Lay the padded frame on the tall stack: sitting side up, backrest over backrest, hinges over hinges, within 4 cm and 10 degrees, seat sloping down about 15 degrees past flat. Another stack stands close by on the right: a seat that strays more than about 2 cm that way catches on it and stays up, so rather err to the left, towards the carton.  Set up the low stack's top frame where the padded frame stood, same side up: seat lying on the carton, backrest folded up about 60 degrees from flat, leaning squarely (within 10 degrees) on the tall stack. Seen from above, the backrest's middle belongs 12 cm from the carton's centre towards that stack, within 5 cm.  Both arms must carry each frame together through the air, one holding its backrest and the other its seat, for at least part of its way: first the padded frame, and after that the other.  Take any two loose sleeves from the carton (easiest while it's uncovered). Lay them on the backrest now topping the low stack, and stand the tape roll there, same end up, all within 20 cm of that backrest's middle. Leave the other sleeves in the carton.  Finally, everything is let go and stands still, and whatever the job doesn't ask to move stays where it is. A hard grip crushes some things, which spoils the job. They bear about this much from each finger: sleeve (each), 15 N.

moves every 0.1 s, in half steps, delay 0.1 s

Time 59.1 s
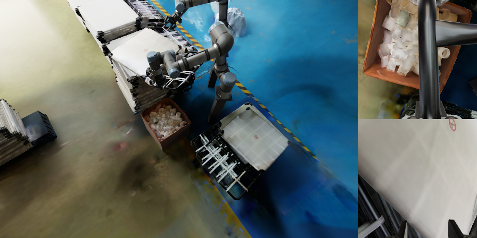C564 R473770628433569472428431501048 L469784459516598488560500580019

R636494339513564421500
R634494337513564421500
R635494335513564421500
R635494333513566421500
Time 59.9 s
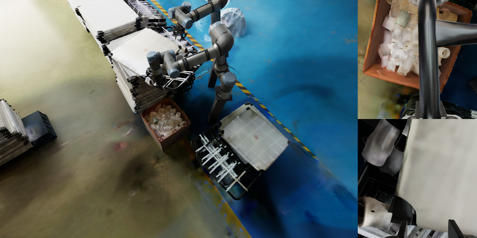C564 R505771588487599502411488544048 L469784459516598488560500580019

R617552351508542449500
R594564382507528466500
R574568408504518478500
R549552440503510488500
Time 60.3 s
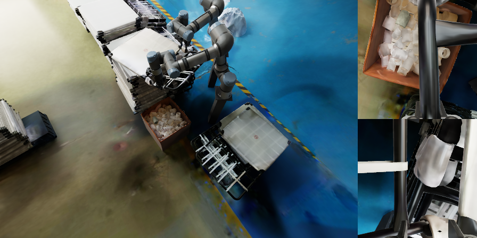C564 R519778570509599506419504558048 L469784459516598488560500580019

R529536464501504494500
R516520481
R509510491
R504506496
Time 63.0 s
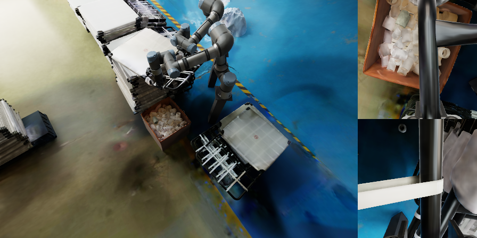C564 R524794566510599507420503560048 L469784459516598488560500580019

R500498500500500500460
hold
R500498500500500500461
R500498500500500500475
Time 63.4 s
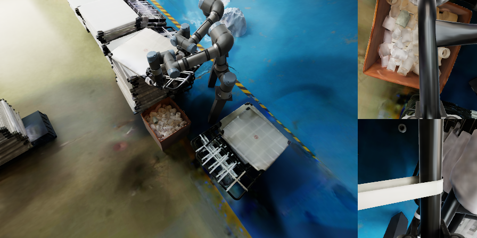C564 R524794566510599508420503560021 L469784459516598488560500580019

R500498498500500500480
R500498498500500500480
R500500498500500500480
R500500498
hold
R500490500 L502492502
R500478502502498500490 L504482500502500500490
R497456510506494504490 L518466500506496504490
R494436518507490509490 L532454499509492507490
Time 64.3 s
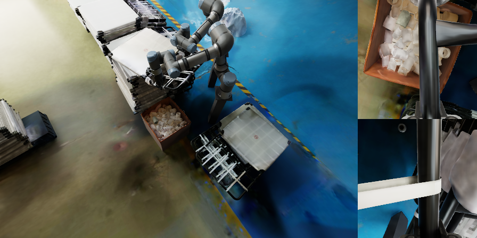C564 R524793566510599508420503560021 L470782459515598488560500580019

R485432537513482515490 L560460503515482515490
R475434554516474521490 L586472507518474520490
R464448573518466528490 L605488519520466526490
R455460584520462530490 L616502528520462528490
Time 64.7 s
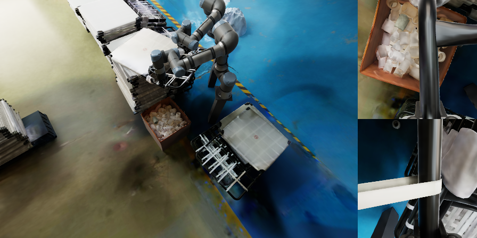C564 R521784572501599515414493551021 L479777460508600497551499586019

R448472594517458532490 L625514543520458530490
R441480597517456532490 L628520551518456530490
R435486603513454531490 L631524565516454527490
R431490604512454529490 L630526575512454527490
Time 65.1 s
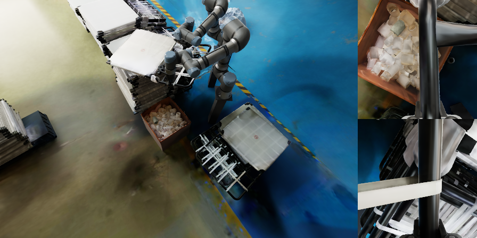C564 R515782584485597521408479534020 L494779465495600504535498594019

R429494606508454525490 L629524587510454523490
R427498608506454521490 L626522597506454519490
R427500608505454516490 L619518609505456514490
R424500610503456512490 L612516618503456510490
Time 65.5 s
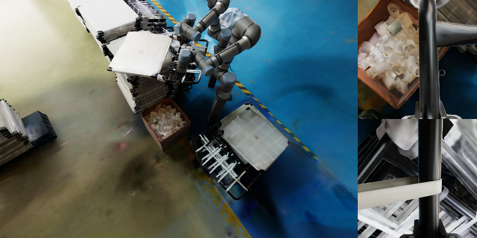C564 R506781597473594519406470515020 L509781476485599505517498599019

R424500610501458510490 L604514627503458508490
R424500610501460508490 L595512633501460506490
R423500608499460506490 L587512638502460504490
R421500608499460506490 L580510641502462504490
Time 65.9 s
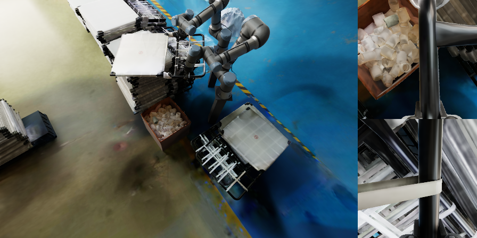C564 R498782608468593515405467500020 L519782490482598503501497600019

R417498605499462506490 L572510647502462504490
R413500605499464508490 L565510650499464506490
R411502605499466508490 L555508653499466506490
R411502605497466508490 L547508655499468506490
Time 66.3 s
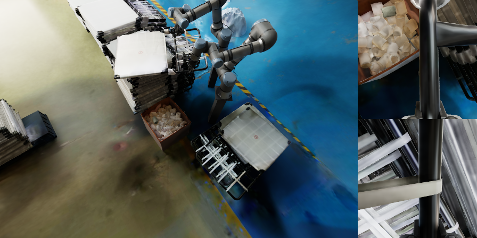C564 R487781623463593509408465484020 L528783510480598499484497599019

R409502605497468508490 L539508658499468506490
R407500604497468506490 L533508659499468506490
R403500602497468508490 L524508661499468506490
R399502600497468508490 L518508662499468508490
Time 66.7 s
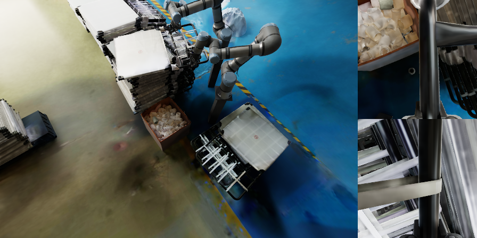C564 R476781635460592503412463472020 L532784529478597496471497596019

R395504595497468510490 L512510662497470508490
R394504593497468510490 L506512663497470510490
R392506591497468512490 L500514663495470510490
R390508589495468512490 L496518664495470512490
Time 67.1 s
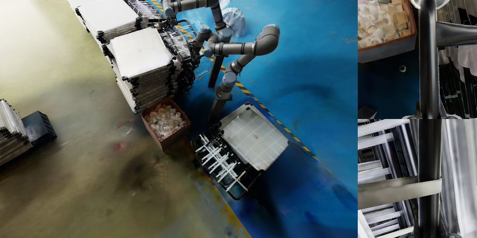C564 R465782645457590497417459463020 L533785545475597493460497592019

R390510585495470512490 L492522662493470511490
R393514581493470513490 L490524660493470513490
R402518570493474513490 L488530643493472515490
R413522561491476515490 L487536627491476515490
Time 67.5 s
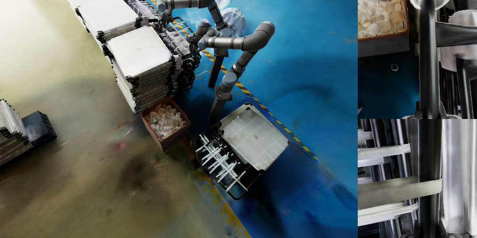C564 R452783654454588489424455453020 L532787564472595487449497586019

R434526543491482515490 L490540593491482515490
R451530528491486513490 L491544563491486513490
R468532517493492513490 L493544540493492511490
R477532510493494511490 L494542524493494509490
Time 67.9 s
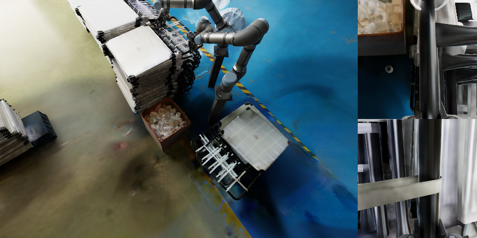C564 R444787659450584482431448450020 L530792575467592480443497582019

R485534507495496510490 L497542514495496508490
R492536503495498508490 L497542508495498508490
R496528502 L500532504496500506490
R498520502 L500524502
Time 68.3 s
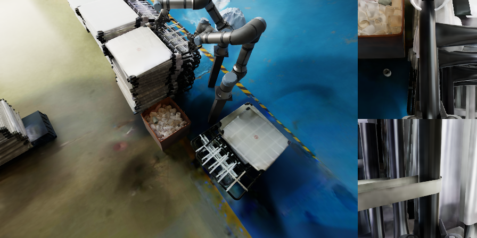C564 R443791660447582480433445450020 L530797577465591478442497581019

R498512502 L500514500
R500504502 L500508500
R500502500 L502506500
L502504500
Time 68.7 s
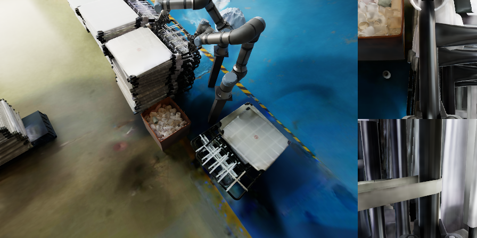C564 R443792660447582479433444450020 L530798577464591478442497582019

hold
hold
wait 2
R500498502500500500518
R500498502500500500518
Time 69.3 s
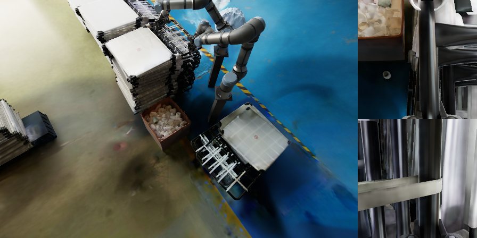C564 R443792660447582479433444450020 L530798577464591478442497582019

R508486505500500500518 L500504498498500502490
R515474507500500500518 L498508498496498506490
R529454511500500500518 L496516496493498509490
R543440518 L492520495489498515490
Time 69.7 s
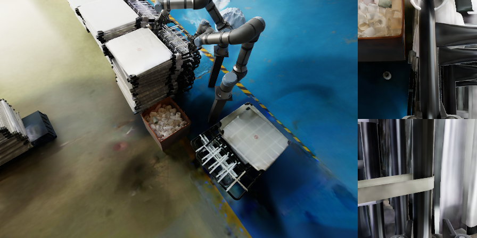C564 R444789660446582479434444450038 L530799577462590476442497582019

R561428513 L491524493486500519490
R576418508 L489524491486500521490
R591416498 L489522493486500519490
R601416489 L489518493489500517490
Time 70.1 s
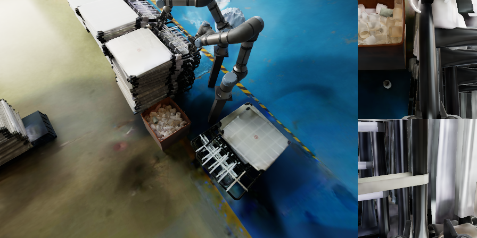C564 R451780661446582479434444450039 L529802576456585472442498582019

R602424483 L490512495493500511490
R598432478 L492506497495500508490
R584446481 L494502499
R570456484 L496500500
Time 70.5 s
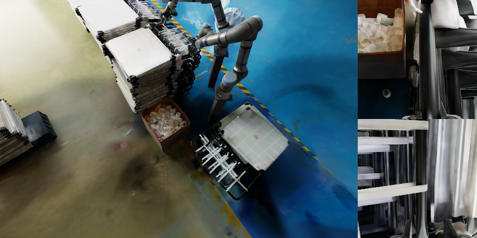C564 R463771659446582479434444450039 L528804575453583469443498582019

R547472490 L496498500
R531484495 L496498500
R516492497 L496498500
R510498499 L496498500
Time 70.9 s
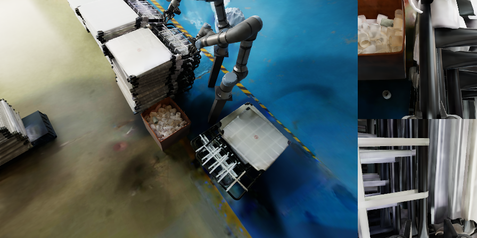C564 R468767657446582479434444450039 L528804575453582469443498582019

R506500501 L496498500
L496496500
L496496500
L496496500
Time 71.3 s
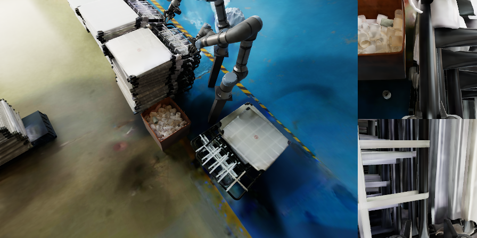C564 R469767657446582479434444450039 L528804575453582469443498582019

L496496500
L496496500
L496496500
L496496502500498502522
L498496502500498502522
L507478509500498502522
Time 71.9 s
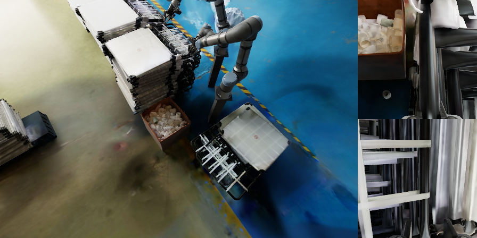C564 R469767657447582479433444450039 L528804575452582469443498582019

L519460516500500502522
L529428494500500500514
L534396473
L523380420
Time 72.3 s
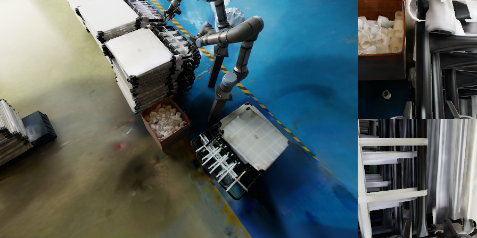C564 R469767657447582479433444450039 L531796575452582469442497582040

L511374374502502498500
L501400327503510494500
L497430297503516490500
L497474279505526486500
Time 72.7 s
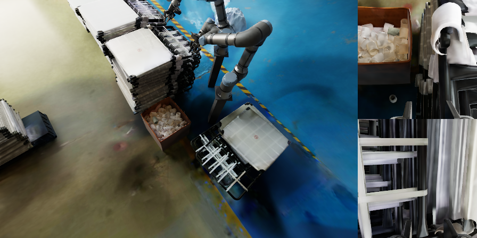C564 R469767657447582479433444450039 L531784560452583470444498583040

L499506273505534484500
L500532269508540483500
L502546269508542483500
L501554271508544483500
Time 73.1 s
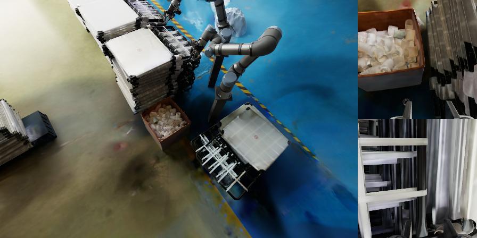C564 R469767657447582479433444450039 L531786529456588480458499591040

L503558271508544483500
L505560274510544483500
L505560274510544483500
L513562272510544483500
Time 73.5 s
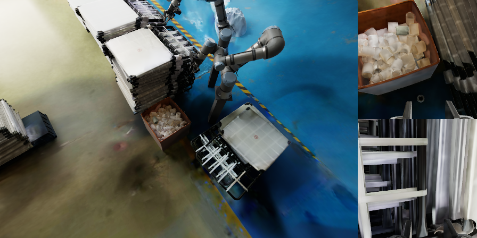C564 R469767657447582479433444450039 L531792505460591490473499596040

L518564269510546483500
L530568266510546483500
L540570263510546483500
L556574262511546483500
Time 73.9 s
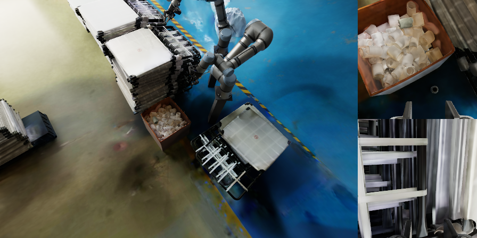C564 R469767657447582479433444450039 L533799479467594499490498599040

L568576263511546483500
L580576270511546483500
L589578279511544483500
L598580288510542483500
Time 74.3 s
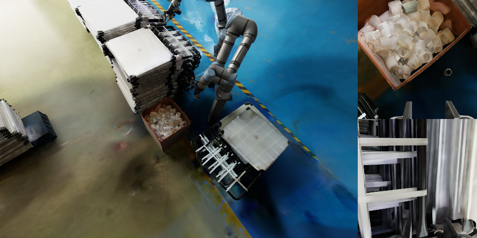C564 R469767657447582479433444450039 L540808451476597508509494599040

L606582294510540483500
L614582299508540483500
L621584304508540483500
L629586310508538483500
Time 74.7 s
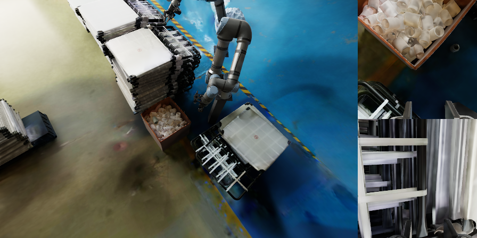C564 R469767657447582479433444450039 L553818426485598515525489596040

L636586315508538483500
L644588322507536485500
L647588326507536485500
L653588328507536485500
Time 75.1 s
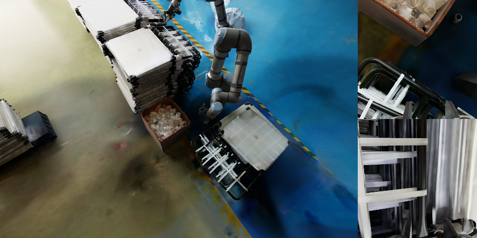C564 R469767657447582479433444450039 L571829401496598520541483590040

L657588333507534485500
L659588333507534485500
L661588335507534485500
L660588337507534485500
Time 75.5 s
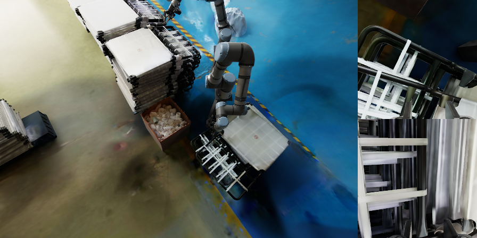C564 R469767657447582479433444450039 L590840381506597523552478582040

L660588337507534485500
L660588337507534485500
L660588337507534485500
L658596339507534485500
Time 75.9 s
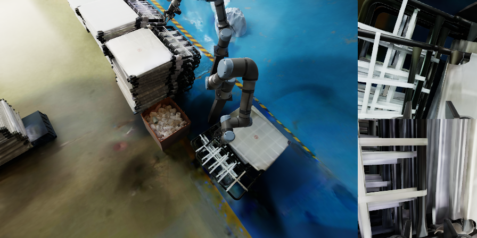C564 R469767657447582479433444450039 L606849363514596524561472575040

L656602343507532485500
L638630359505528486500
L623656378505526488500
L590674411505518490500
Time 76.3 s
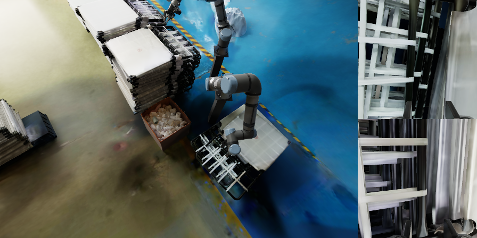C564 R469767657447582479433444450039 L624862345523594524568467565040

L563684439503512494500
L539664465502508496500
L522640482
L513596493
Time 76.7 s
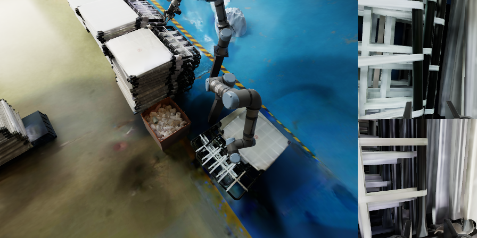C564 R469767657447582479433444450039 L631885338527593524571464561040

L506560497
L504534500
L504516500
L504508500
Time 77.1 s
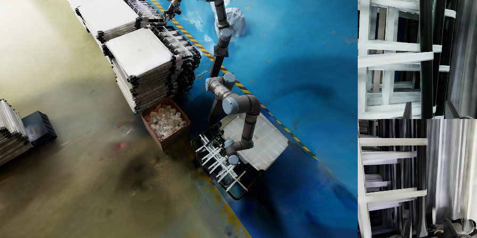C564 R469767657447582479433444450039 L631890337527593524571464561040

L504504500
hold
hold
hold
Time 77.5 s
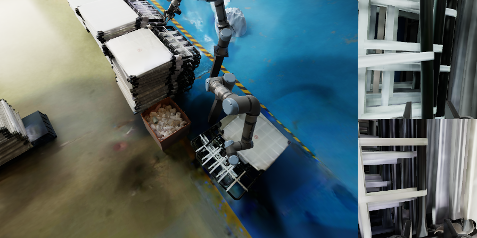C564 R469767657447582479433444450039 L632891337527593524571464561040

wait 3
L497506506500500500492
L497514510500500500492
L498530520500500500492
L500546528
L503556530
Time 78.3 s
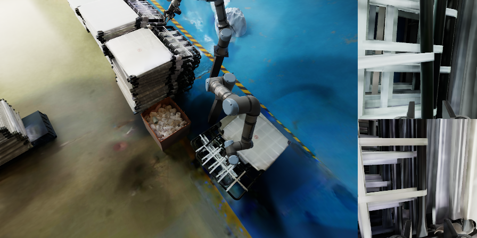C564 R469767657447582479433444450039 L632893339527593524571464561033

L509562531
L510558525
L510552521
L509542515
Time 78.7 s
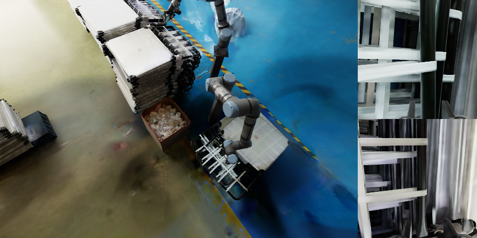C564 R469767657447582479433444450039 L633900342527593524571464561033

L509536513
L507530511
L507528509
L505520506
